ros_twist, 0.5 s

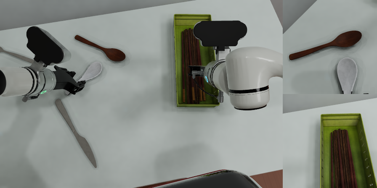R 410 -203 104, 49 -11 -87, -24 -97 -1, 15. L 485 126 57, 34 -38 -86, -83 -56 -8, 33. Camera 110 33 781, 37 -9 -92, -24 -97 0

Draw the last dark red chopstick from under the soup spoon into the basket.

right_twist: {linear: {x: -0.053, y: -0.022, z: 0.039}, angular: {x: 0.00, y: 0.00, z: 0.00}}
right_gripper: {position: 0.015}
left_twist: {linear: {x: -0.066, y: 0.030, z: 0.093}, angular: {x: 0.00, y: 0.00, z: 0.00}}
left_gripper: {position: 0.034}
